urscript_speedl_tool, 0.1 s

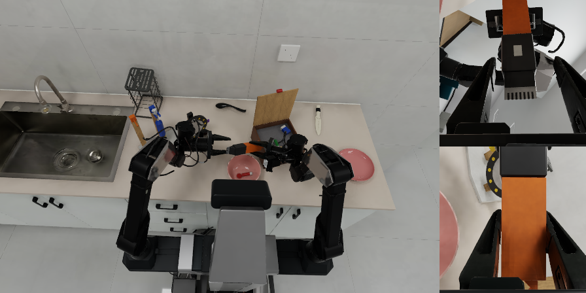R 144 859 537, -93 11 34, 8 -86 50, 34. L 40 840 529, 100 9 3, 6 -89 45, 51. Camera 1051, 1 85 53, 100 -2 0

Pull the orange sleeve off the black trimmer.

speedl(in_tool([0.000, 0.000, 0.000, 0.00, 0.00, 0.00]), a=5) # right
rq_move(255) # right
speedl(in_tool([-0.027, -0.007, -0.006, 0.06, -0.34, -0.06]), a=5) # left
rq_move(125) # left
